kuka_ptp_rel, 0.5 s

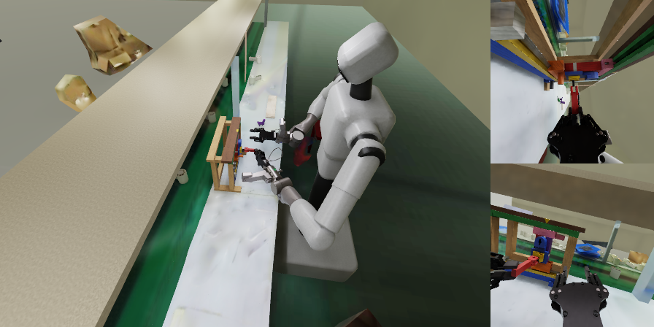R joints -1 55 -58 -104 9 -25 -56, 413 -205 126, 98 16 14, 13 -96 23, 43. L joints -30 40 84 -101 -129 -11 -21, 375 -75 112, 55 -84 2, -3 0 100, 15. Camera 303 798 906, 10 -70 -71, -99 -15 0

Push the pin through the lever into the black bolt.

R: GRIP(43.6)
L: PTP_REL {A1 0.32, A2 -0.69, A3 -1.89, A4 1.65, A5 0.21, A6 1.97, A7 0.34}
L: GRIP(0.0)
